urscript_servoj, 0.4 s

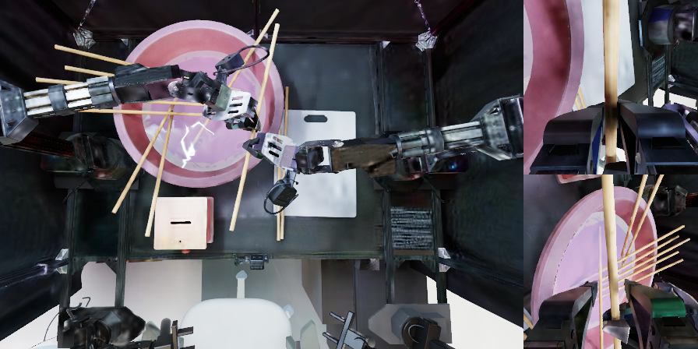R joints 8 -6 15 -29 36 -51, -4 13 253, 18 73 -66, 17 63 75, 29. L joints 16 -4 12 -30 45 -46, 48 3 252, -18 -68 -71, -18 -69 70, 4. Camera -123 -1 862, 9 -2 -100, 0 -100 2
servoj([0.1323, -0.1029, 0.2661, -0.4981, 0.6306, -0.8905]) # right
rq_move(136) # right
servoj([0.2779, -0.0707, 0.2150, -0.5163, 0.7842, -0.8055]) # left
rq_move(239) # left

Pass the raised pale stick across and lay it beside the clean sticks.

servoj([0.1307, -0.1028, 0.2652, -0.4966, 0.6306, -0.8926]) # right
rq_move(255) # right
rq_move(255) # left
